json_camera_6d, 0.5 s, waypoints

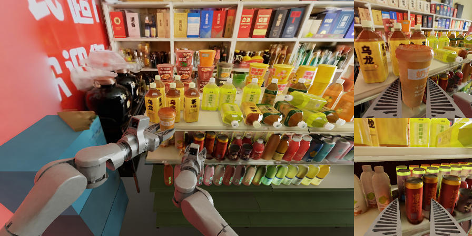R 111 167 793, 26 -23 94, 96 16 -23, 74. L -48 45 640, 48 -22 85, 86 27 -42, 62. Base. Camera 446, 0 -85 -53
{"right": {"position": [0.111, 0.167, 0.793], "rotation": [0.098, -0.960, -0.261, 0.960, 0.160, -0.231], "gripper": 0.074}, "left": {"position": [-0.048, 0.045, 0.640], "rotation": [0.138, -0.937, -0.321, 0.864, 0.272, -0.424], "gripper": 0.062}, "base": [0.000, 0.000, 0.000]}

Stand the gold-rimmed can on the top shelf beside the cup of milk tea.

{"right": {"position": [0.109, 0.175, 0.794], "rotation": [0.088, -0.966, -0.245, 0.962, 0.147, -0.232], "gripper": 0.075}, "left": {"position": [-0.048, 0.045, 0.640], "rotation": [0.138, -0.937, -0.321, 0.864, 0.273, -0.424], "gripper": 0.061}, "base": [0.000, 0.000, 0.000]}
